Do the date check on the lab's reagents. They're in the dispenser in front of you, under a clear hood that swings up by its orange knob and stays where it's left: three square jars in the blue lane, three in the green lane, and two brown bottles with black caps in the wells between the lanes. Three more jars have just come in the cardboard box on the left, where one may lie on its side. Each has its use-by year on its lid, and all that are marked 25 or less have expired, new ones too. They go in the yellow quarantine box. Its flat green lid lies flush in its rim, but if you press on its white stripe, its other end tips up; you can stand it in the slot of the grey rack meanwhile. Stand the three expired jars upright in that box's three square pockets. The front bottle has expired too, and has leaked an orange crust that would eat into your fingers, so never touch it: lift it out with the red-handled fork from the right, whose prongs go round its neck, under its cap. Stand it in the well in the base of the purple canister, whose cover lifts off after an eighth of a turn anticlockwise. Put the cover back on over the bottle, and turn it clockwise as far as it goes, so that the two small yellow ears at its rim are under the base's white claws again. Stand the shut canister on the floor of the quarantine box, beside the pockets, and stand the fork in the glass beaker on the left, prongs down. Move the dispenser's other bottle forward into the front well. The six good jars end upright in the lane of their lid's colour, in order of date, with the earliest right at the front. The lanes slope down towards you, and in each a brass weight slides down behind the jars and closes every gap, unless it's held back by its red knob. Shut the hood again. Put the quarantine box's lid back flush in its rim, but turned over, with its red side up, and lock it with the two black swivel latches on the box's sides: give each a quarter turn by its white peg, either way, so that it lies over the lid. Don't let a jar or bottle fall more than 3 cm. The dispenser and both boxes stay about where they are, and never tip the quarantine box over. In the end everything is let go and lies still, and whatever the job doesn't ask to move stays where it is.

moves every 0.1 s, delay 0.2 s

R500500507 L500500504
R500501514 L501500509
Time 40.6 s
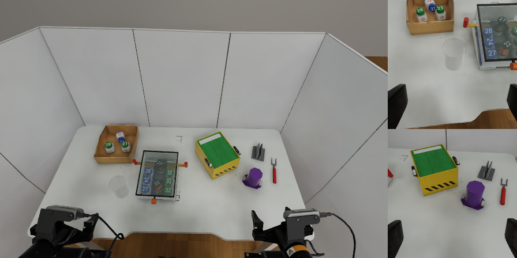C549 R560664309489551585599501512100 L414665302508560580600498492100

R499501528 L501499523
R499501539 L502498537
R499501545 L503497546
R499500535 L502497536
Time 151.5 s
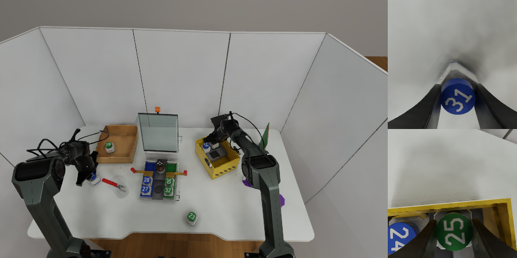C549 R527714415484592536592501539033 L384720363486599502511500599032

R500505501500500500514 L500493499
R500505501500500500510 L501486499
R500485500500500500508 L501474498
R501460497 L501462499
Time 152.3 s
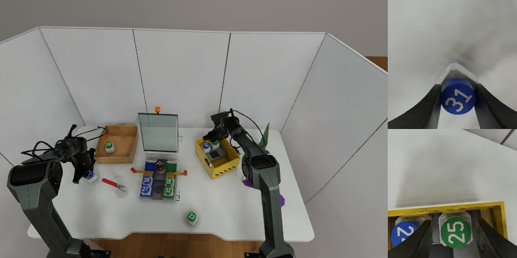C549 R526709415483592536592501540043 L384713362485599501510500599032

R487483468499494499500 L502491502
R487482465500494500500 L502491502
R485479458500493500500 L501493502
R483481455500492500504 L501495502
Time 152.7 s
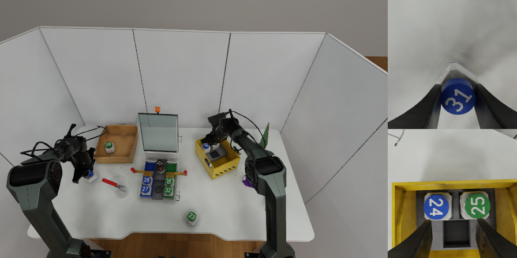C549 R522704405482592534589501545043 L384712362485599501510501599032

R483484454500492500500 L500498501
R484487454499492500500
R485491454499493500500
R486494453500493500500
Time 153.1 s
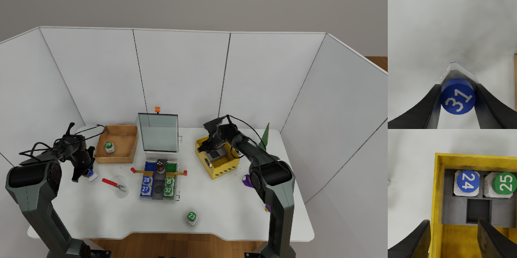C549 R517700390479593532584501554046 L384710362486599502510500599032

R486496453500493500500
R491495466500495500500
R491496466500495500500
R491496463500495500500
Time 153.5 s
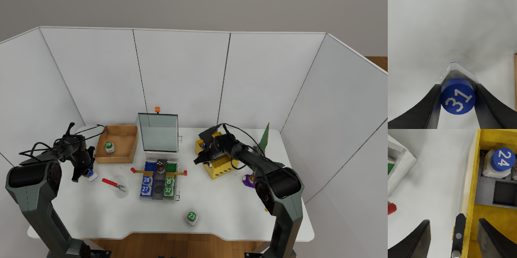C549 R513700378477593530580501559046 L384710362486599502510500599032

R489498455500493499500
R492497466499495499500
R492498466499495499506
R492498463500495500506
